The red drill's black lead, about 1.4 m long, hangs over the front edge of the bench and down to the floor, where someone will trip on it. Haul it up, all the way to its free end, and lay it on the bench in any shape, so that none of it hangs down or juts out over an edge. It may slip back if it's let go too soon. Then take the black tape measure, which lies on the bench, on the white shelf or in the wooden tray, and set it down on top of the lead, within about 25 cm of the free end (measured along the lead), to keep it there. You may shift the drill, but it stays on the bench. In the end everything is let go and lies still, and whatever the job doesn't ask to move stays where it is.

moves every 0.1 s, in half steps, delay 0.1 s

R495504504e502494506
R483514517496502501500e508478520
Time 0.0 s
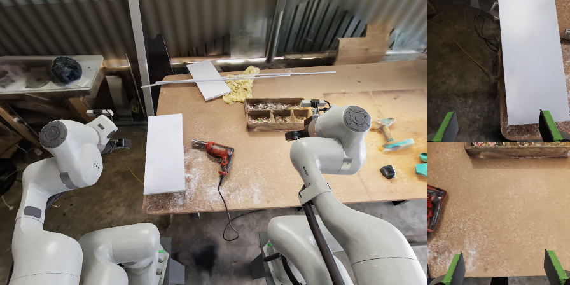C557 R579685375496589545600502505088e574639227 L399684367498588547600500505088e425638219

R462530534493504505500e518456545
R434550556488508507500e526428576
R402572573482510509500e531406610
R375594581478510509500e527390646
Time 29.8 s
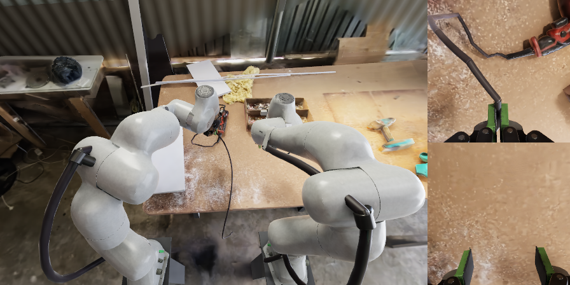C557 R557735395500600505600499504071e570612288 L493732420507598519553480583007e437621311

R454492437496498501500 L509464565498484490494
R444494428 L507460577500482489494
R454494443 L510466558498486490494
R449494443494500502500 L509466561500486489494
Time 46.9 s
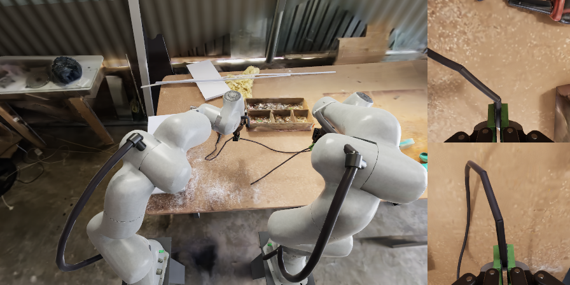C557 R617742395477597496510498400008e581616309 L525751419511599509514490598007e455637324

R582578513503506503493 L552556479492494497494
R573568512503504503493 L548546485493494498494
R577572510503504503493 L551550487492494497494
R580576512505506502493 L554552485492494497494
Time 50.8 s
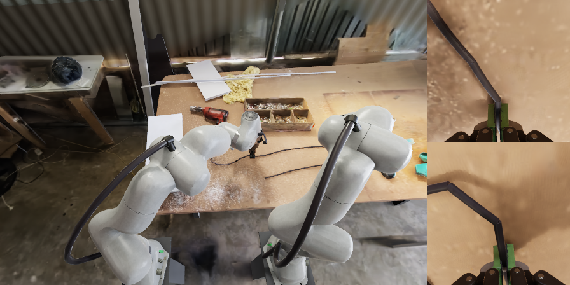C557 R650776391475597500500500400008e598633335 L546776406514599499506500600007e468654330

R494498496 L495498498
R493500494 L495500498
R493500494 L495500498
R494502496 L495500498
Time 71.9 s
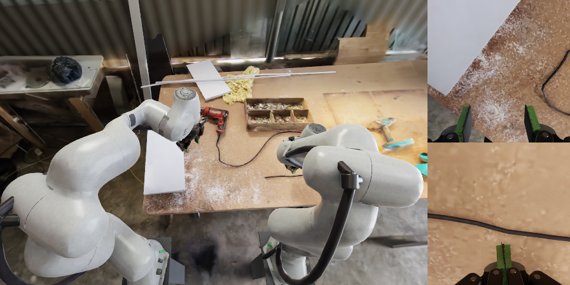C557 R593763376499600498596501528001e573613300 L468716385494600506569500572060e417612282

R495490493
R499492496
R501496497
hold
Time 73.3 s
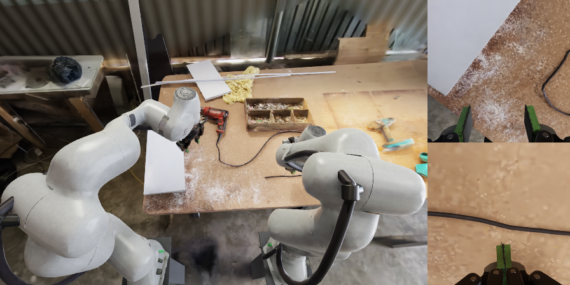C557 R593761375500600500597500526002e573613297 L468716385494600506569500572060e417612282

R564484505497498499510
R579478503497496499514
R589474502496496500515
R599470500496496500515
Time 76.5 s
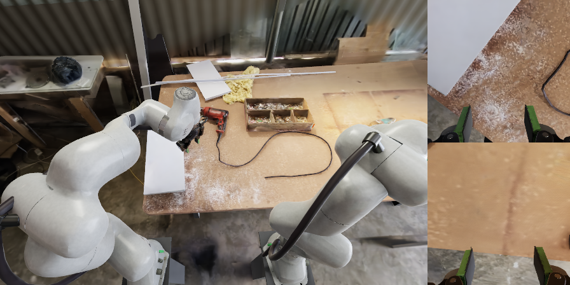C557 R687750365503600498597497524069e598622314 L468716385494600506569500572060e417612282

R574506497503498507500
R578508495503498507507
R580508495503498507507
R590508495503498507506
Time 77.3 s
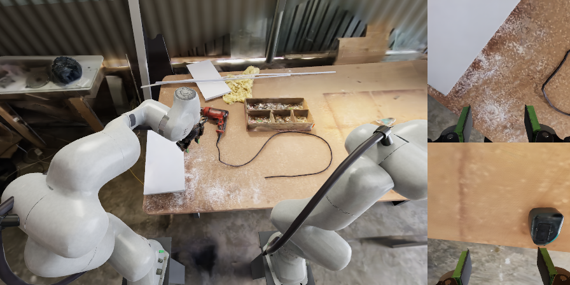C557 R708750361503600497597497523075e609630320 L468716385494600506569500572060e417612282

R575508499505498507500
R551510504506498509500
R541510505506498509506
R535510506506498509506
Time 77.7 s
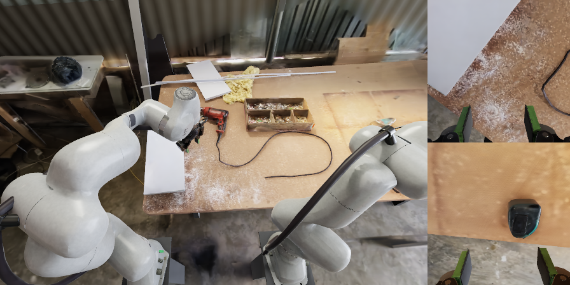C557 R718750359503600496597497523078e615634322 L468716385494600506569500572060e417612282

R533508506507498508506
R531508507507498508500
R526508507507498508500
R522508506507496508500
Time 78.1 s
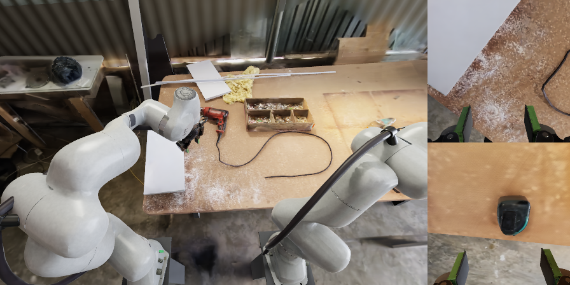C557 R723750358504600496597497522081e617637322 L468716385494600506569500572060e417612282

R520508507507496508500
R520508507507496508500
R518508508507498508500
R513508510507498508500
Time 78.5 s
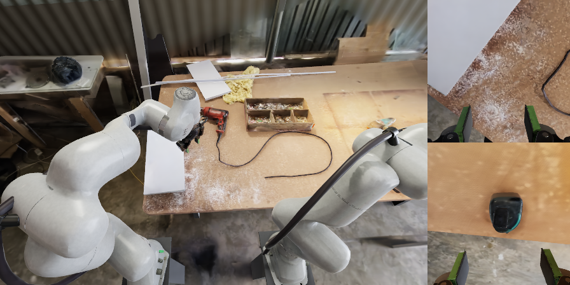C557 R725750358504600496597497522081e619638323 L468716385494600506569500572060e417612282

R506508510507498508500
R501508513508496510500
R498508512508496510500
R498508512507498508500
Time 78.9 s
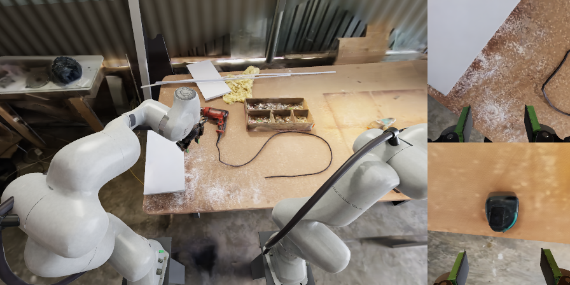C557 R726750358503600496597498522081e620639323 L468716385494600506569500572060e417612282

R500508511507498508500
R501508508507498506500
R502506506504498505500
R501502504
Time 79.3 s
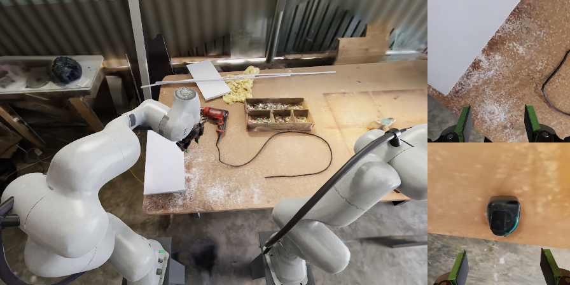C557 R726751359500600499597500523081e621640323 L468716385494600506569500572060e417612282

hold
hold
hold
hold
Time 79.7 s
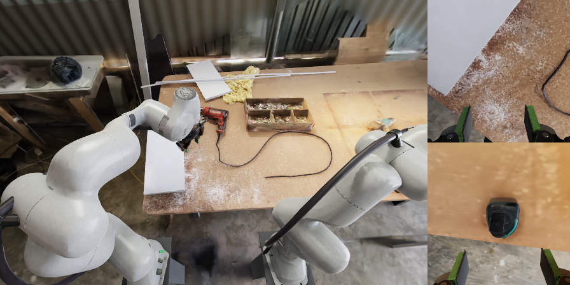C557 R727751359500600499597500524081e622641323 L468716385494600506569500572060e417612282

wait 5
R497520499
R497540499
R497560499
R501576502
R503582501
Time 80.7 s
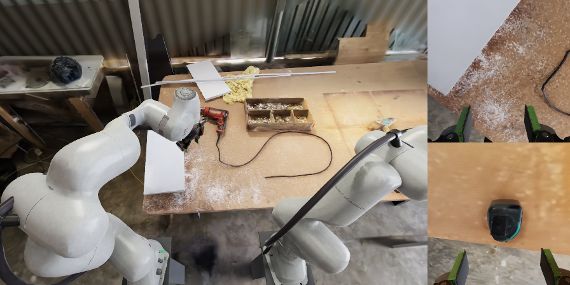C557 R726757359499600499597502523081e623643324 L468716385494600506569500572060e417612282

R503578501
R504556500
R504546500
R504538500
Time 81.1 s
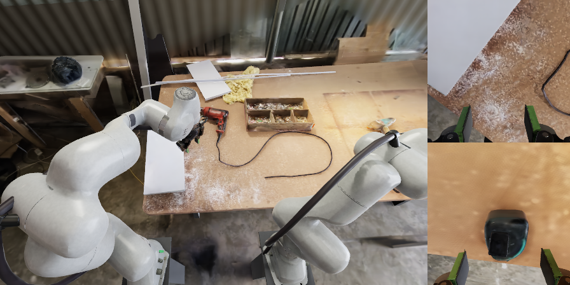C557 R726768359499600498597502523081e626647326 L468716385494600506569500572060e417612282

R504534500
R504526500
R504526500
R505524502
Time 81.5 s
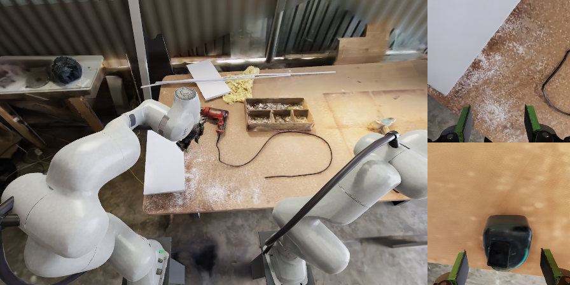C557 R726771359499600498597502523081e627649326 L468716385494600506569500572060e417612282

R505524502
R507526502
R507526502
R507524502
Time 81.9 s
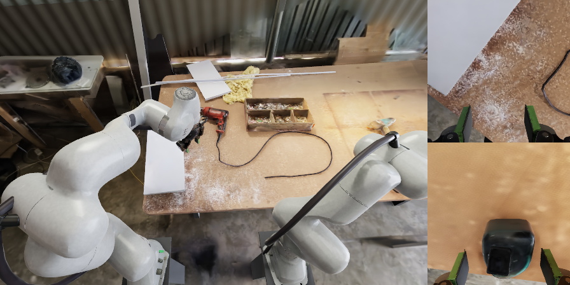C557 R725774359499600498597502523081e627650327 L468716385494600506569500572060e417612282

R507518502
R507512502
R507506502
R508504503
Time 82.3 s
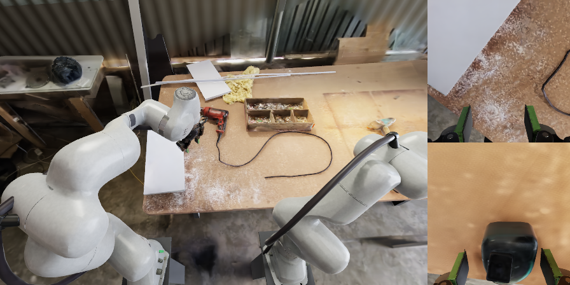C557 R725775359499600498597502523081e628651327 L468716385494600506569500572060e417612282

R508504503
R508504503
R505504502
R504504500
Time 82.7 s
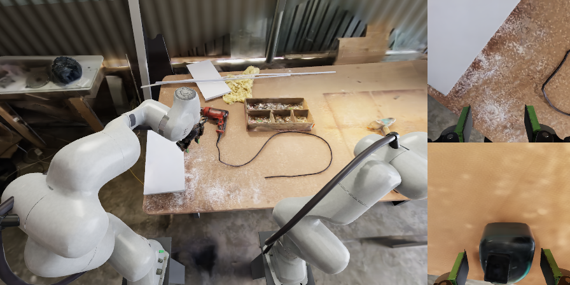C557 R726775359500600499597501523081e628651327 L468716385494600506569500572060e417612282

R502504499
hold
hold
hold
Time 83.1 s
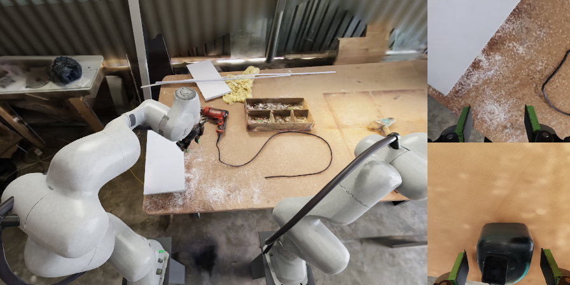C557 R726776359500600499597500523081e628651326 L468716385494600506569500572060e417612282

hold
hold
R500500500500500500479
R500500500500500500479
R500500500500500500480
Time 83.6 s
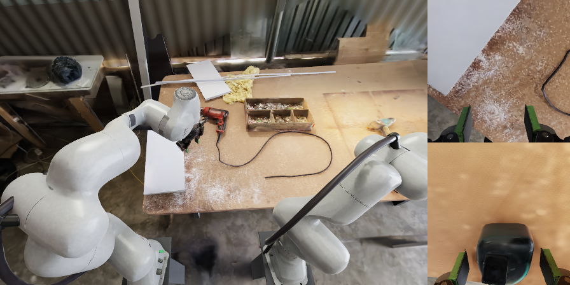C557 R726776359500600499597500523065e628651326 L468716385494600506569500572060e417612282

R500500500500500500495
hold
hold
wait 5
R500500500500500500460
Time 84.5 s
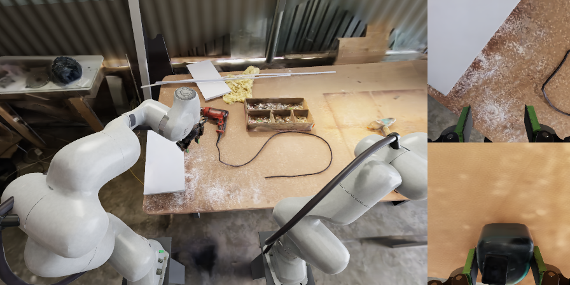C557 R726776359500600499597500523060e628651326 L468716385494600506569500572060e417612282

R500500500500500500460
R500500500500500500460
R500500500500500500460
R500500500500500500460
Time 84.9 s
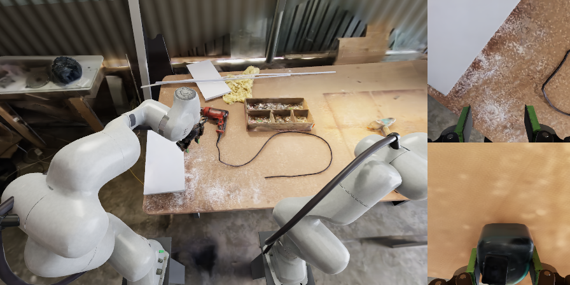C557 R726776359500600499597500523054e628651326 L468716385494600506569500572060e417612282

R500500500500500500460
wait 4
R500480500
R500462500
R500432500
R497404499
R460392501
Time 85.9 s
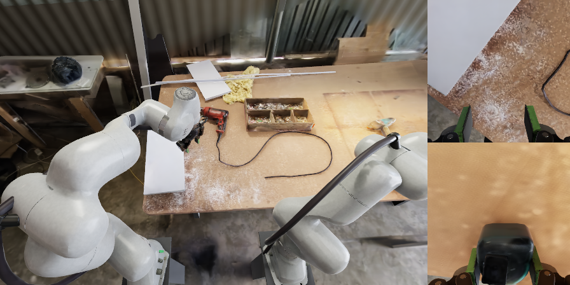C557 R727770361500600501597499523054e626648325 L468716385494600506569500572060e417612282

R420388499
R392418498496502501490
R370446493494504500490
R368468487492506501490
